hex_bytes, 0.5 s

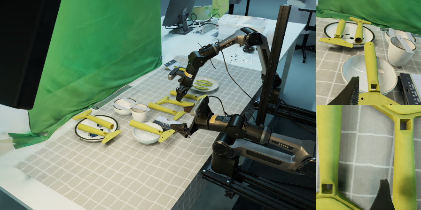R 113 691 1236, -27 95 13, 43 0 90, 53. L 86 597 898, -81 21 55, 52 -17 84, 99. Camera 746, 0 52 86, 100 0 0

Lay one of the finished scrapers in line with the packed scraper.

7B97FC8D48008008007A9800800800800800800000
